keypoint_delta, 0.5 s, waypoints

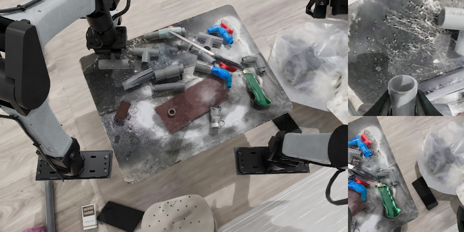R 340 408 370, 1 88 47, 100 -1 0, 98. L -169 641 397, 0 100 -1, 100 0 3, 24. Camera 731, 2 95 31, 100 -2 0

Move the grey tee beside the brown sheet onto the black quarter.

R500500500 L474560545477499499524499502
